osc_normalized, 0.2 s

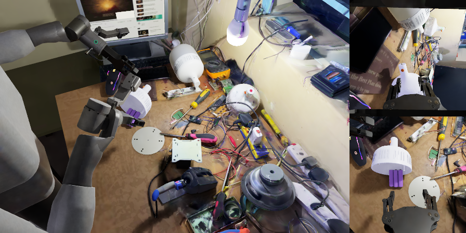R 341 107 108, 46 40 -79, 58 -81 -7, 72. L 430 299 122, 51 -64 -57, 25 -53 81, 46. Camera 207 -435 825, 30 53 -80, 87 -49 0

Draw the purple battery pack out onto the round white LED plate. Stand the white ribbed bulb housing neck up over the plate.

[-0.037, 0.051, -0.026, -0.029, 0.008, 0.023, -1.00, -0.003, -0.004, -0.014, -0.030, 0.031, 0.025, -0.26]
